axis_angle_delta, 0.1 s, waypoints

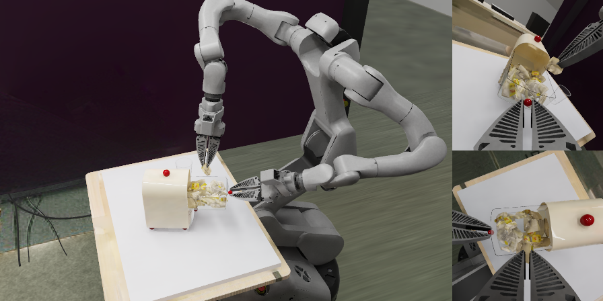R 455 61 224, 16 11 -98, 89 -45 10, 8. L 382 152 140, 71 -56 -42, -34 -80 49, 14. Camera 816 1244 1123, -29 -77 -56, -94 35 0

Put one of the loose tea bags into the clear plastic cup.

right position: 0.3 -6.5 0.0; rotation: -0.93 0.35 0.04 3.5; gripper: 0.3
left position: 0.0 0.0 0.0; rotation: 0.58 -0.79 -0.21 0.5; gripper: 0.7
